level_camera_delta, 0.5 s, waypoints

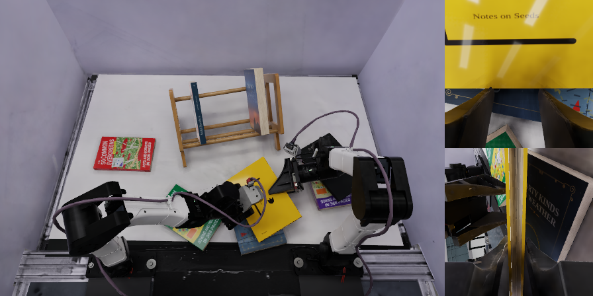R 162 877 365, -92 39 -2, 38 91 16, 12. L 59 917 312, 66 68 31, 42 1 -91, 48. Camera 953, 0 86 51, 100 0 0

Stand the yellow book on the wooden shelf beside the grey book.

R507461504500500501488 L491460496500499498501
